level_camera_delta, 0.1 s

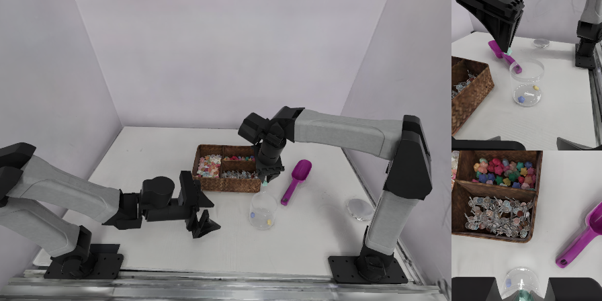R 129 532 463, 0 92 39, 100 -3 8, 13. L -34 579 362, 90 33 27, 29 1 -96, 73. Camera 678, 0 66 75, 100 -1 0

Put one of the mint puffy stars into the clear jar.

R500507475499500503497 L500500500500500500499
